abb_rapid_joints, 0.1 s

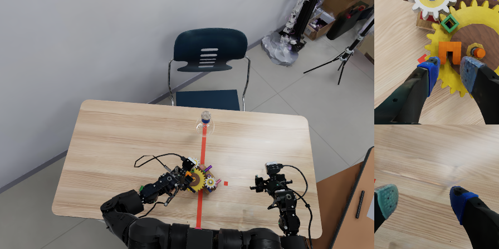R joints -13 43 5 101 41 9 -46, 299 -251 151, 62 16 -77, 24 -97 0, 50. L joints -29 -41 63 100 -47 15 48, 281 68 105, 39 -31 -87, -58 -81 3, 21. Camera -28 50 1249, 44 3 -90, 9 -100 1
T_ROB_R: MoveAbsJ [-13.5,42.9,4.8,101.1,41.5,9.4,-46.1], vmax, fine, tool0;
T_ROB_R: g_MoveTo 49.7;
T_ROB_L: MoveAbsJ [-28.9,-40.5,63.1,99.6,-47.4,15.5,47.8], vmax, fine, tool0;
T_ROB_L: g_MoveTo 21.2;

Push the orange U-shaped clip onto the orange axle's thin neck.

T_ROB_R: g_MoveTo 50.3;
T_ROB_L: MoveAbsJ [-27.7,-39.9,62.5,101.1,-45.7,22.4,48.8], vmax, fine, tool0;
T_ROB_L: g_MoveTo 0.0;
